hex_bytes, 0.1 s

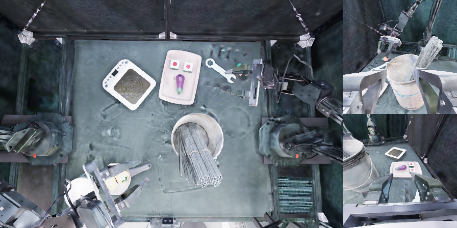R 205 718 197, -93 34 14, 15 -1 99, 52. L -64 524 -79, 84 30 45, 41 16 -90, 39. Camera 882, 2 99 12, 100 -2 0

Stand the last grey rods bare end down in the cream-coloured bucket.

8008008008008008000108047FF7FE8008008003EF
